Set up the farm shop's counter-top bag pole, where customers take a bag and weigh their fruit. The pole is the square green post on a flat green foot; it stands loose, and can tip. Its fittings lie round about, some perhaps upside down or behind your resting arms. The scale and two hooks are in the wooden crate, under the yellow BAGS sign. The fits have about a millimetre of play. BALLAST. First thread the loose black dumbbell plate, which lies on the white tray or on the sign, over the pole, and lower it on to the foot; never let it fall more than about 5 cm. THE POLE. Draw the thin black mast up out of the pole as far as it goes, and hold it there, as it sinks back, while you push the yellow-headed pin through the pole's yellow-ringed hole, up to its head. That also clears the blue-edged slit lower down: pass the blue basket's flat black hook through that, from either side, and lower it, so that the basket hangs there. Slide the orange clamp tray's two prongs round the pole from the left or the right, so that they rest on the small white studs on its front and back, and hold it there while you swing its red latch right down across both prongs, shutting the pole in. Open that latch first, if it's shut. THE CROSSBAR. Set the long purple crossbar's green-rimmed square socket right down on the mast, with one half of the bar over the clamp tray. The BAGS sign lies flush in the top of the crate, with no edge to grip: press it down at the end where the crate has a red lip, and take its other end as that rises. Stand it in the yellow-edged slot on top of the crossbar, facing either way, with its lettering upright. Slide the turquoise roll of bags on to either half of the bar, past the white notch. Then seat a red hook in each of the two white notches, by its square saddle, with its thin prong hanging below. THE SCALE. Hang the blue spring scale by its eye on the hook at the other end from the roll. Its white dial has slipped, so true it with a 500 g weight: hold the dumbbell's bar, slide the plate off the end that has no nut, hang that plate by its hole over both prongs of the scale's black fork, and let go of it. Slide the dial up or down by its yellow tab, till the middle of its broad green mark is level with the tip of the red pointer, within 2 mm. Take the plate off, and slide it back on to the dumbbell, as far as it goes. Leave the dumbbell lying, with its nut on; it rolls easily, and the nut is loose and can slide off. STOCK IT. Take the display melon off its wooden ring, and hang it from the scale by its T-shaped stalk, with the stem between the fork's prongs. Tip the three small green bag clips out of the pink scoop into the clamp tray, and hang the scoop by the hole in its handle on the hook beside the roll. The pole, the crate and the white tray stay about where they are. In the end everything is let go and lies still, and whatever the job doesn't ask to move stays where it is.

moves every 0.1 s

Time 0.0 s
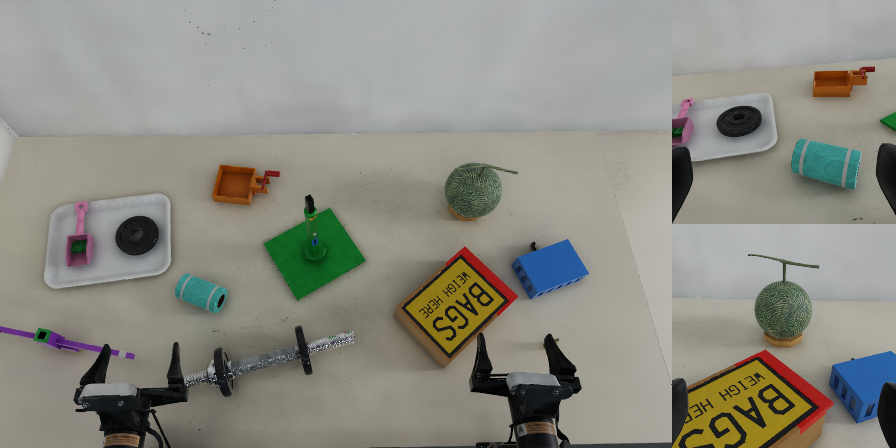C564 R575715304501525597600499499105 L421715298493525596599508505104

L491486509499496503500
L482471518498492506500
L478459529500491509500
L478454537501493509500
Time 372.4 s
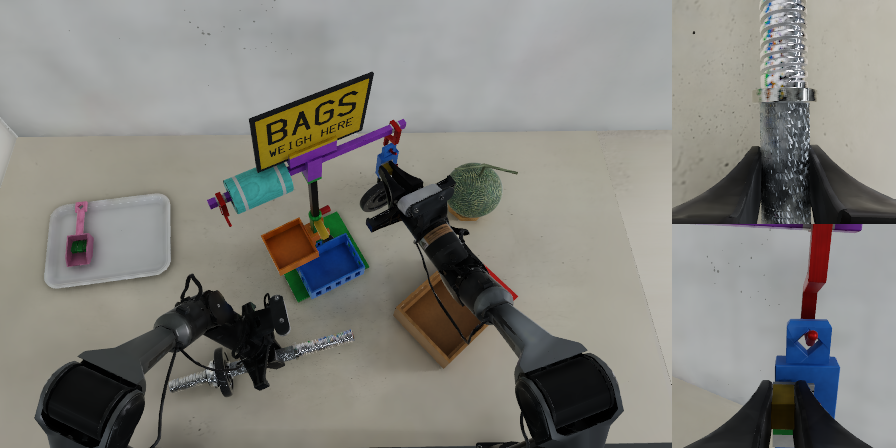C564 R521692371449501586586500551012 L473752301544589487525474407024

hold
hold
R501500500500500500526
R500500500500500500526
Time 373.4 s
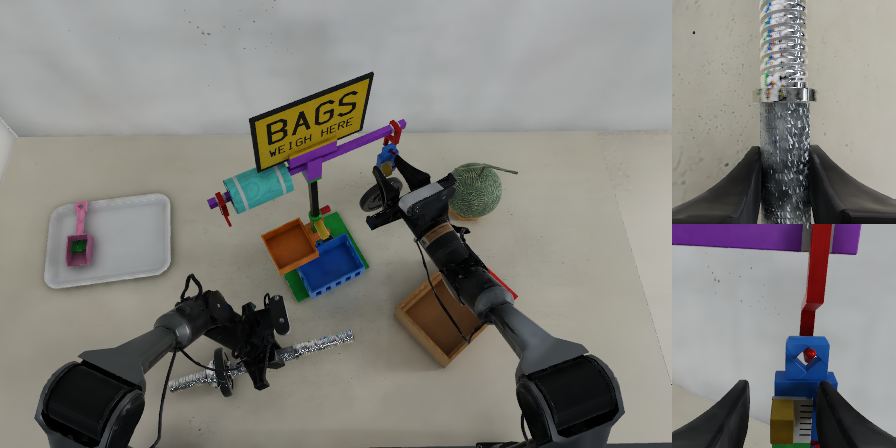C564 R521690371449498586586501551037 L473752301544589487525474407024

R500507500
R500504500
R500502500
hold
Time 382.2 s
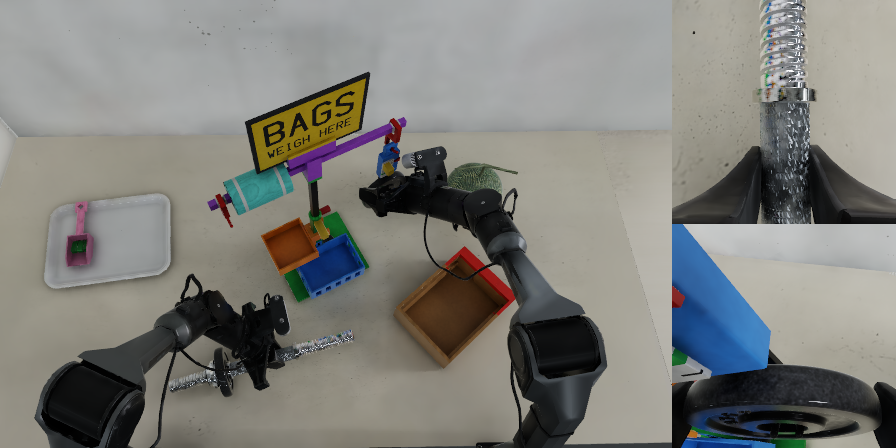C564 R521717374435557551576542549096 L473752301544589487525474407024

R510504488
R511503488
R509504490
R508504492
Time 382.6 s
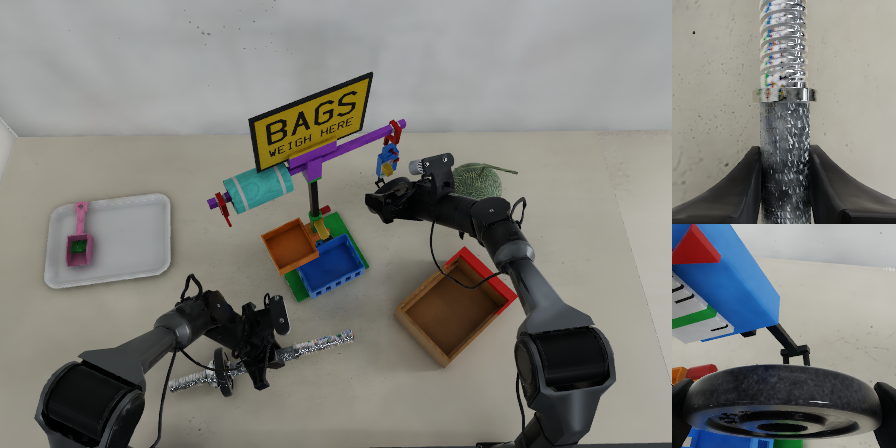C564 R524716371436556552577542549096 L473752301544589487525474407024

R507505492
R507505491
R506505491
R505505490
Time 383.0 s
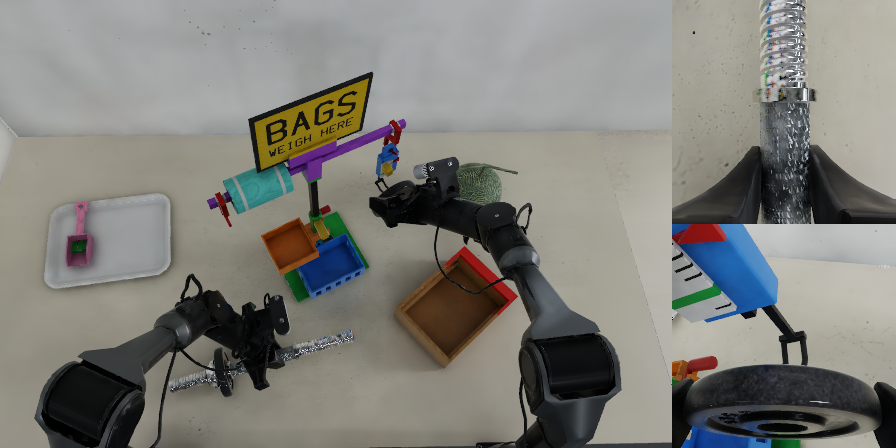C564 R526715369437556553577541548096 L473752301544589487525474407024

R504505492
R502505495
R501505497
R501506497
R501506497
R501506497
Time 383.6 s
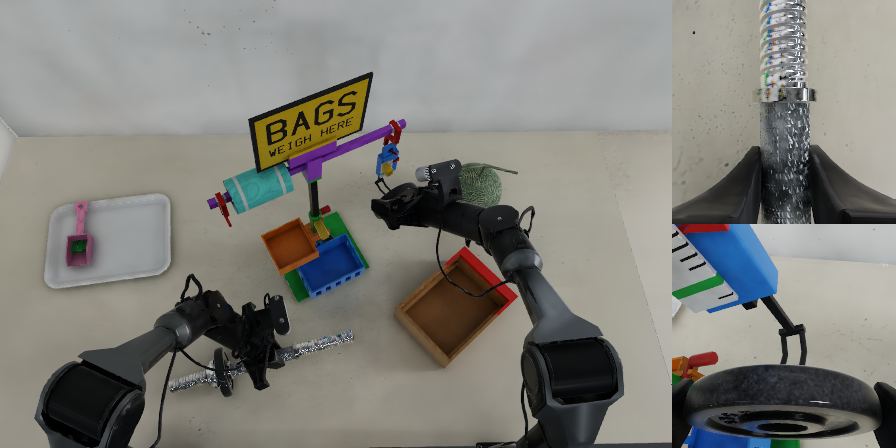C564 R527716368437557553577541548096 L473752301544589487525474407024

R500505497
R500503498
R500502499
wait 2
R493501486500497496490
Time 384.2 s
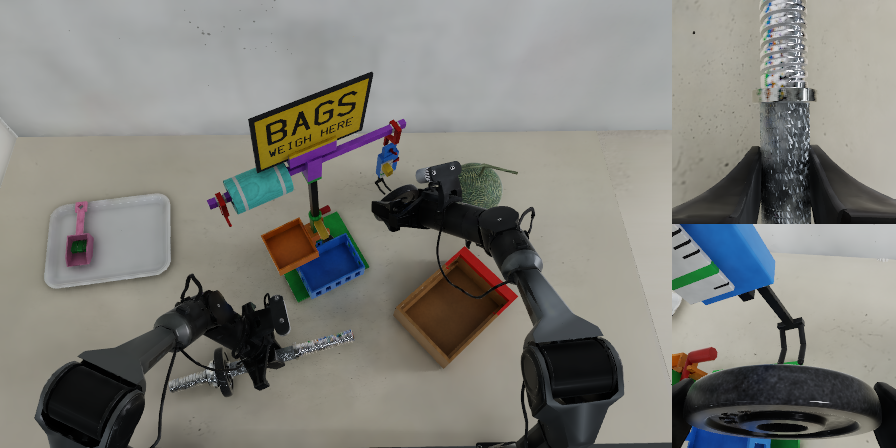C564 R527716367437557552577542548096 L473752301544589487525474407024

R487501472500495493490
R482500463501494489490
R484500471501495491490
R489502471503496489490
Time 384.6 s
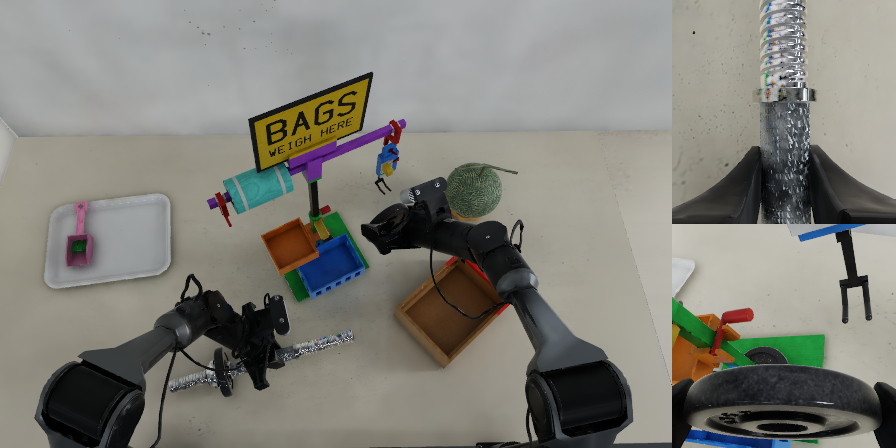C564 R522716356438562547576535554096 L473752301544589487525474407024

R493503469505496487490
R495504467506496486490
R498505465509496484490
R502506463511496482490
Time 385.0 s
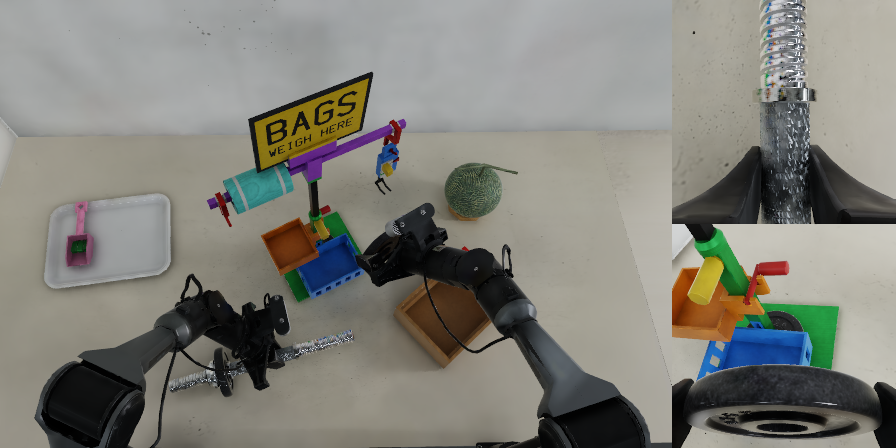C564 R520717342443568547576520562096 L473752301544589487525474407024

R505504476510498486490
R508504483513499486490
R512503487517499486490
R514501492521499485490
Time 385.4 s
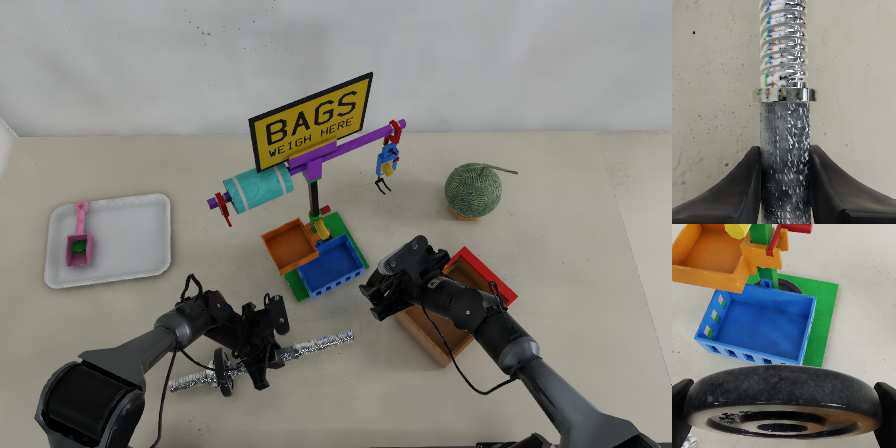C564 R522720332451570552574502567096 L473752301544589487525474407024

R514500496523498485490
R510496504526497487490
R507492509527495489490
R502489513528493491490
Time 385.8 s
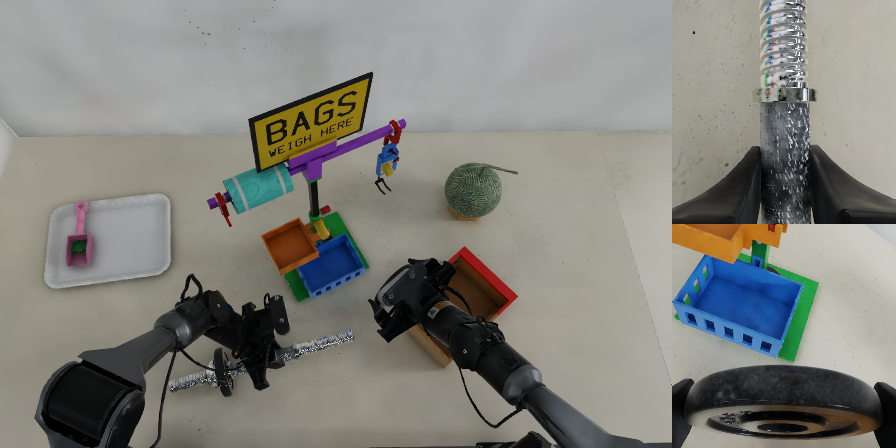C564 R526723329458566563569478569096 L473752301544589487525474407024

R498488514528490492490
R491488513526486494490
R484488510524482495490
R479492507521480495490
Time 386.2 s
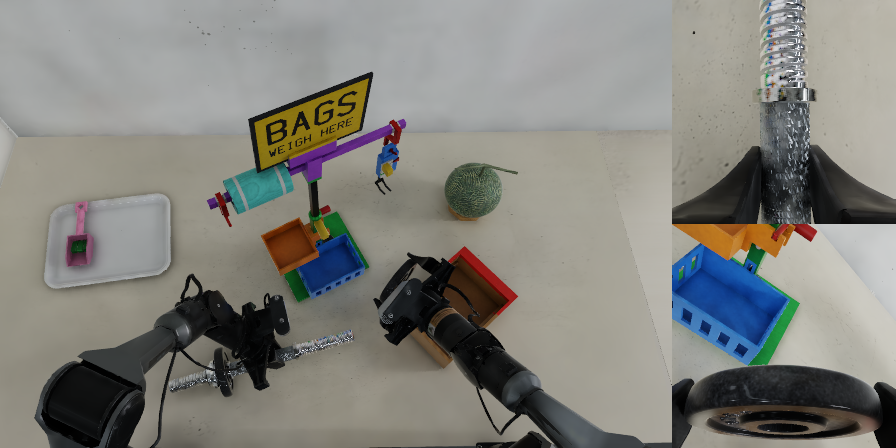C564 R527723331456556570555456570096 L473752301544589487525474407024

R476496503519478496490
R475501499516476496490
R474505495513474496490
R474509490510473496490
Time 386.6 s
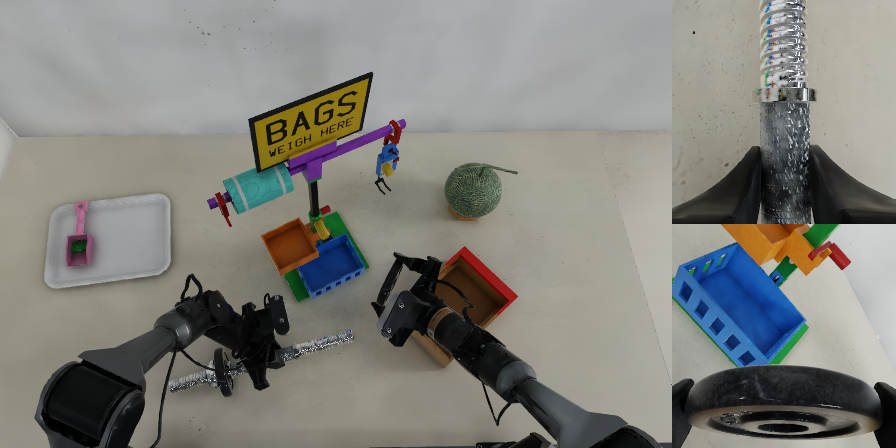C564 R523727331446552566534442574096 L473752301544589487525474407024

R475512486508473497490
R478516482505472497490
R481518480503472497490
R485521476501472496490
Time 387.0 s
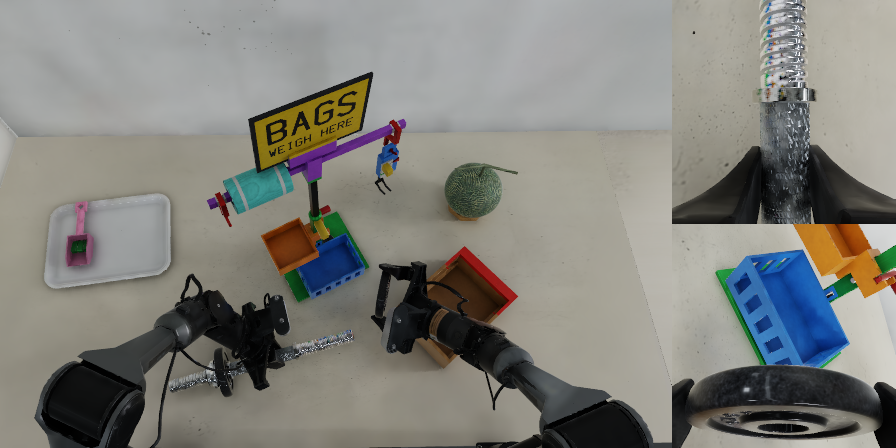C564 R521734327436556552509437577096 L473752301544589487525474407024

R487522474500472496490
R491522472499472497490
R493523471498472497490
R492521471498472497490
